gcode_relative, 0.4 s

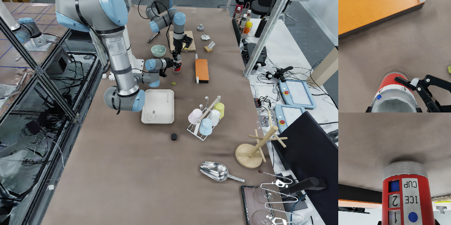R 417 13 87, 62 66 -42, -73 68 0, 68. L 413 9 142, -1 1 -100, -38 -92 0, 61. Camera 413 -1138 1000, -3 58 -81, 100 6 0

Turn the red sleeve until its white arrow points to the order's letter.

T1 G91 G1 X-0.7 Y0.4 Z-0.2 A0.0 B0.1 C0.2 S28.3
T2 G91 G1 X-1.3 Y-1.5 Z0.2 A-0.4 B-0.2 C-0.2 S80.1
